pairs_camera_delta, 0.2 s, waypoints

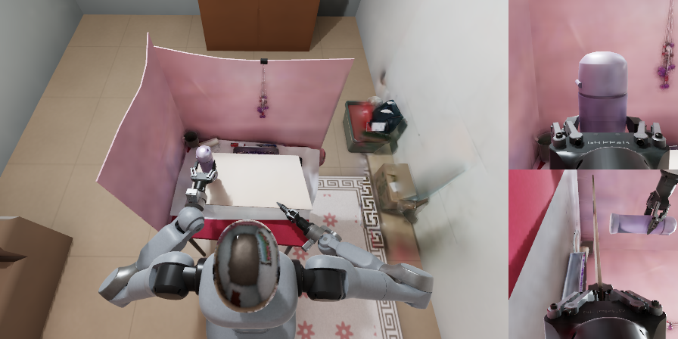R 114 165 1271, -74 -58 34, -6 -45 -89, 5. L -212 -43 1185, 10 -80 59, 99 9 -4, 69. Camera 1294, 0 -47 -88

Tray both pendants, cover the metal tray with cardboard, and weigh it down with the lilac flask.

R: position x=+12 y=-51 z=+16 rotation rx=-2.3 ry=+0.3 rz=+0.7 grip=-5 | L: position x=+0 y=-1 z=+0 rotation rx=+0.3 ry=+0.5 rz=+0.7 grip=-41
